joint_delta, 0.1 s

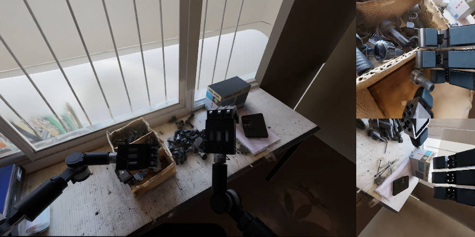R joints 103 -92 -106 -61 32 -60 -75, 530 -168 239, 54 -40 -74, -45 60 -66, 41, tips -113 -63 133, -108 -111 133, -83 -129 132, -61 -149 125. L joints -86 -55 -83 83 -121 -63 -59, 411 136 66, 24 3 -97, 65 -75 14, 0, tips -113 75 122, -97 96 114, -54 88 103, -33 107 96. Torso joints 10. Base. Camera 40 1 779, 71 0 -70, 0 -100 0

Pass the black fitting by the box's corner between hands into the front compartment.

R500500500500500500500499t500500500i500500500m500500500r500500500 L499500500501496496504523t500497503i496506510m487519515r490516513 B500500500
